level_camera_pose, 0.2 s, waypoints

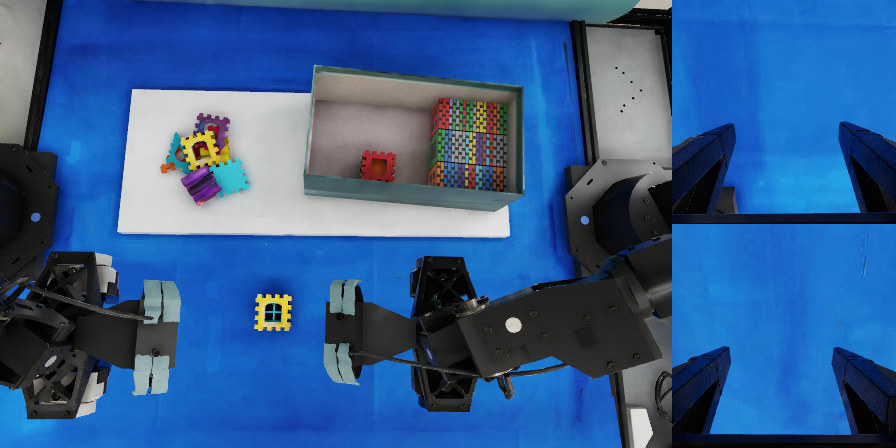R 140 541 -19, 4 100 0, 2 0 100, 58. L -227 529 -19, 3 100 -2, 0 -2 -100, 58. Camera 655, 6 98 20, 100 -6 0
R535635245504600500502500600058 L443632245503600498500498400058

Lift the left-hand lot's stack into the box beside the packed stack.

R514634248502600500502500600058 L423632244501600499498499400058
